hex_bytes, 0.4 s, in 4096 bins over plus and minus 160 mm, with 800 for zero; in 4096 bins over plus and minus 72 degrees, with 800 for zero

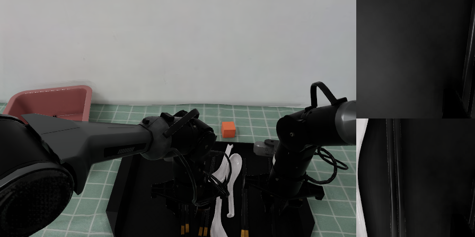R 201 507 292, 2 100 -2, 98 -2 -20, 22. L 16 513 287, -1 100 -1, 100 1 -2, 34. Camera 529, -1 66 75, 100 1 0

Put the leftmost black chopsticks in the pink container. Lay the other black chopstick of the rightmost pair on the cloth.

8057FB82E8028067FDC848007FF81A800800800AC0
